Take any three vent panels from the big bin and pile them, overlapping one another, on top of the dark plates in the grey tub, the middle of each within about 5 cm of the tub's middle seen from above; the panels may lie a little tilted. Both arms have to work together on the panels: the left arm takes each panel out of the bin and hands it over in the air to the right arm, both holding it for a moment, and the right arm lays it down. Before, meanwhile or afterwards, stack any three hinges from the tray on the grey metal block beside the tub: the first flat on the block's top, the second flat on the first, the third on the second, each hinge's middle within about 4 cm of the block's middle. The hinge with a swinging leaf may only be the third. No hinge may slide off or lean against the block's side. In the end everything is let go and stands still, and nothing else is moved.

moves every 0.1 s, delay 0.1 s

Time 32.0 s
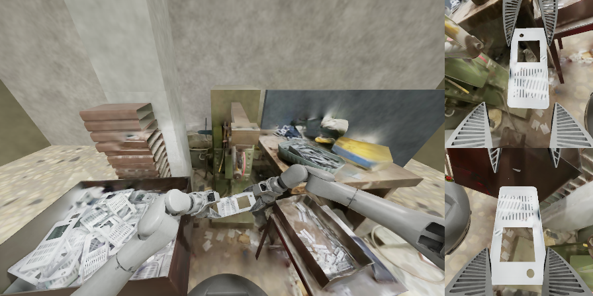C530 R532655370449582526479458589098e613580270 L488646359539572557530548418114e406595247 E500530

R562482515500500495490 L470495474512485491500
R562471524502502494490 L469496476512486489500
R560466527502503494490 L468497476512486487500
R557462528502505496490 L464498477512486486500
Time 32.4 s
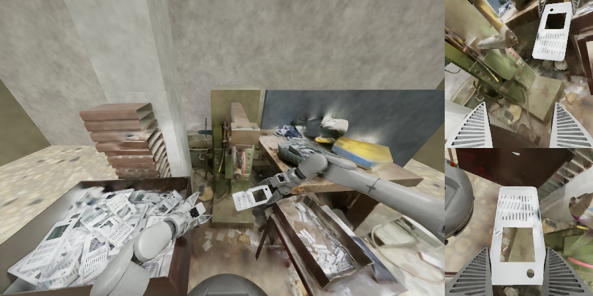C530 R556647377455585527477460589098e618572271 L473640354532552579554558440114e407591213 E500530

R555459530502507497490 L461500478511486485500
R554459530502510499490 L456500480510486483500
R552457532503512502490 L452500482510486481500
R552457531502517506490 L443502483507486478500
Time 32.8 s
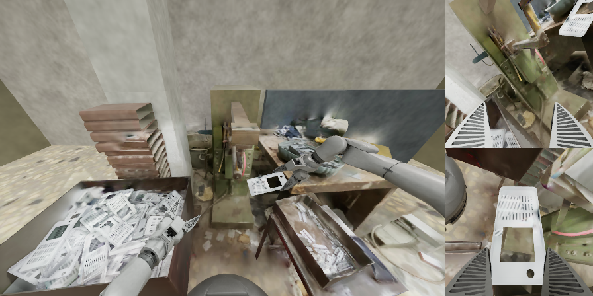C530 R578632389461586534487458590098e620566275 L455637348523530592577552464114e413582191 E500530

R551457530502521509490 L436503483505485475500
R551460529501525513490 L432506485500483475500
R550463528500528517490 L432510486495482475500
R547468525499530518490 L437514487490481477500
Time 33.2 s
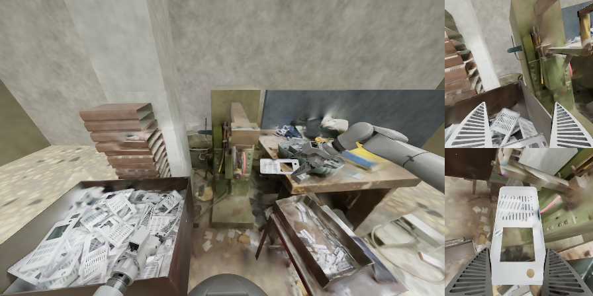C530 R598616401461579547521458588098e621562277 L428637343509520598597521487114e417579185 E500530

R543472522498530519490 L441519488486480480500e506491489
R540477518497530519490 L451517491486480483500e506496494
R537480517497530519490 L457517493486480486500
R535483515496530518490 L462515495486480489500
